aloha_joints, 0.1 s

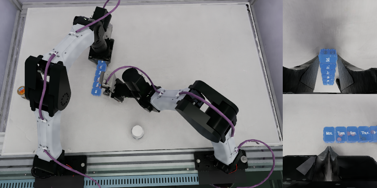R joints 50 123 61 38 -28 -12, 281 141 18, 16 92 -36, 99 -17 0, 0. L joints -20 133 110 -58 -2 -10, 426 156 15, 15 0 -99, -17 -99 -2, 41. Camera 30 1 795, 30 -1 -95, -3 -100 0
[-0.346, 2.329, 1.917, -1.008, -0.036, -0.171, 0.46, 0.868, 2.142, 1.061, 0.658, -0.487, -0.205, 0.00]

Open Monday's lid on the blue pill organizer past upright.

[-0.347, 2.333, 1.916, -0.998, -0.030, -0.172, 0.34, 0.874, 2.155, 1.089, 0.646, -0.485, -0.202, 0.00]
